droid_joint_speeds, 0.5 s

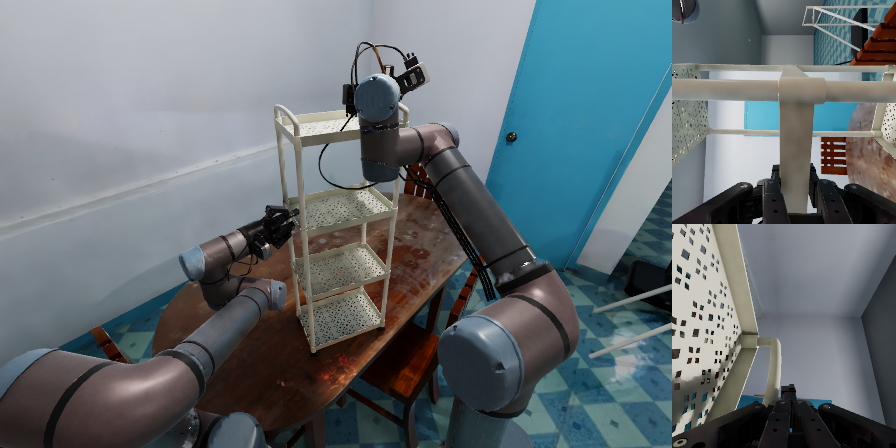R joints 118 -84 53 -140 -130 97, 545 -59 867, 97 -22 -13, 13 -4 99, 0. L joints 79 -107 128 -203 -127 -90, 441 196 551, 68 -73 3, 3 -2 -100, 27. Camera -310 68 1005, 84 1 -54, 1 -100 -1

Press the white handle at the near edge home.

[0.10, 0.01, -0.17, 0.18, -0.10, 0.02, 1.00, 0.09, -0.04, 0.01, 0.04, -0.09, 0.00, 0.40]
